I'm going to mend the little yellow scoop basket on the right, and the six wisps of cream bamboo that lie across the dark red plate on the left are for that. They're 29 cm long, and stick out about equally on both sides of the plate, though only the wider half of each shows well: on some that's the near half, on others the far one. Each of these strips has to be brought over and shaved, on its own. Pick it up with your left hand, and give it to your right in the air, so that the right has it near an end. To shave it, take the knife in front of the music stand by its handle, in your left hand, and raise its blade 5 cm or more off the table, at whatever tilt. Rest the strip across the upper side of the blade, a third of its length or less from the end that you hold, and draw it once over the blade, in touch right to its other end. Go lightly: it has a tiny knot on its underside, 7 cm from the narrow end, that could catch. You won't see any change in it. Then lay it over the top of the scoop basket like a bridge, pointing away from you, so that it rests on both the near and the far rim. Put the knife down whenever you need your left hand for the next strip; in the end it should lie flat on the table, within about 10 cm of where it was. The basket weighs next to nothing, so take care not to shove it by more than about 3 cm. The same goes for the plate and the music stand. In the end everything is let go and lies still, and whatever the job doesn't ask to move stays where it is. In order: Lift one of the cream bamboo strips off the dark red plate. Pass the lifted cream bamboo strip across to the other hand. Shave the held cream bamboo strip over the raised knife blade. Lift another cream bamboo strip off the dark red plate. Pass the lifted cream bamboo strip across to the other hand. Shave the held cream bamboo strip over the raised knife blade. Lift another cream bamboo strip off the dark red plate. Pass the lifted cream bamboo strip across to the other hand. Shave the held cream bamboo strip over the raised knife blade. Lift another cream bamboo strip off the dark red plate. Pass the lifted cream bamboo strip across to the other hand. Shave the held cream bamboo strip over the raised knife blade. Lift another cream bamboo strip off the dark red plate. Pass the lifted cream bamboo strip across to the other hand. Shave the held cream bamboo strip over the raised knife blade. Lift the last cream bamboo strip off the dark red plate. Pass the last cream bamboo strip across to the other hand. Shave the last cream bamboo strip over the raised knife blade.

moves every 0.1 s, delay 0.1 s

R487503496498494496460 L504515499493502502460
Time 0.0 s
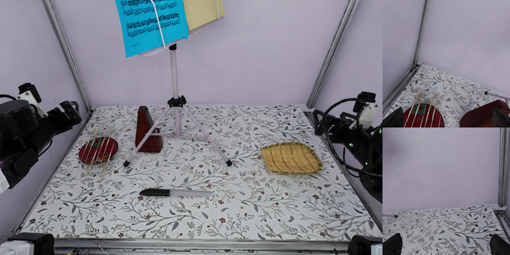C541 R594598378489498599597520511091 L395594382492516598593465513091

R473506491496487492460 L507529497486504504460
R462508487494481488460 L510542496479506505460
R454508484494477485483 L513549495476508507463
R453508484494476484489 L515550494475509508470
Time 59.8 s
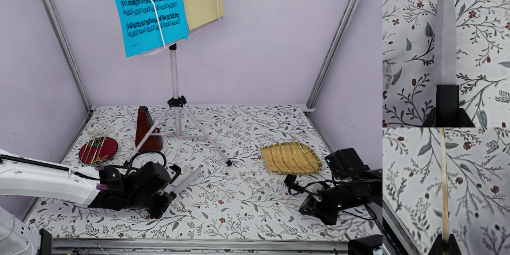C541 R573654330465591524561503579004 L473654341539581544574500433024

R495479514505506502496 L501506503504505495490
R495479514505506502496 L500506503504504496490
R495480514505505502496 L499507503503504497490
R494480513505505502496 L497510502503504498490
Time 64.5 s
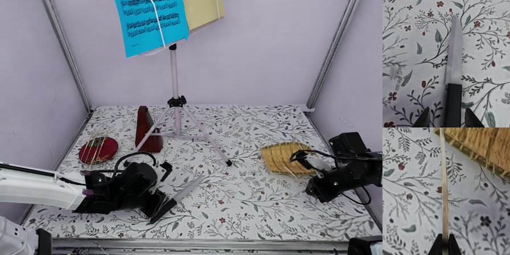C541 R582650344480592534590504544004 L467652343543576549578497437037

R514497517502513498496 L450502517493483505500
R515497517502513498496 L451504515493485504500
R515497517502513498496 L451506513492486504479
R515497517502513499496 L452506511492487503479
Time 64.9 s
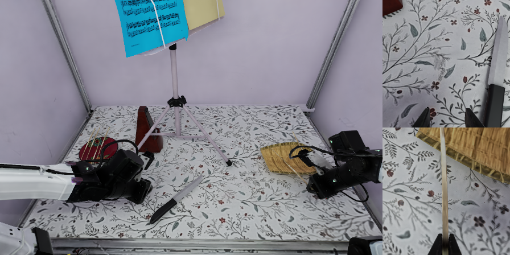C541 R585651347483592535594503535004 L451652353529579553589497455030

R514497516503513499496 L454505511492487503486
R512497514503510499496 L469504503493493502500
R512497514503510498496 L469505503493494503500
R513498514502511498496 L468504505493494503500
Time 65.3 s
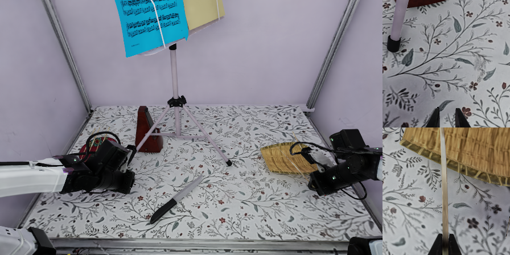C541 R587651349485592536596504529004 L440652358521582553595496468017

R515499515501512498496 L460503511494491503500
R516498516502513498496 L457501513494489503500
R516498517502513498496 L460500513494490502500
R515498517502513498496 L461499514494491502500
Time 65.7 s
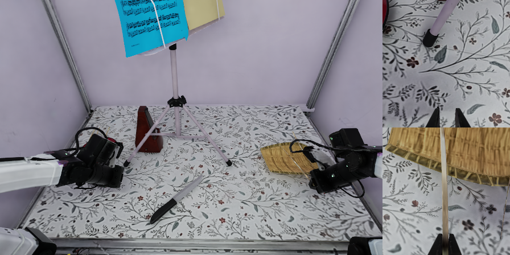C541 R589653351488593536597504522004 L427654362512585552598497482017

R515498517502513498496 L462497517494491501500
R515498517502513498496 L463496519494491501500
R515497516503513498496 L467496518494492501500
R514497514503511498496 L478497512495495501500
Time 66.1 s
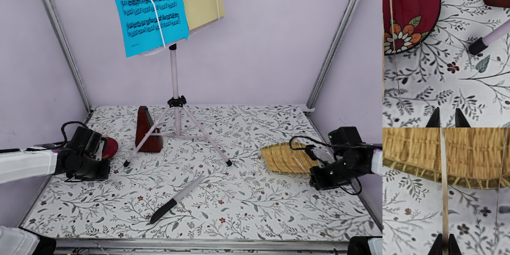C541 R591654353491593536599504515004 L413654368503587549600498498017

R513496513503510498496 L483497509496497501500
R513496512502509498496 L485497508496497501500
R512497512502509498496 L484496509496497500500
R512497511502508498496 L486495509497497500500
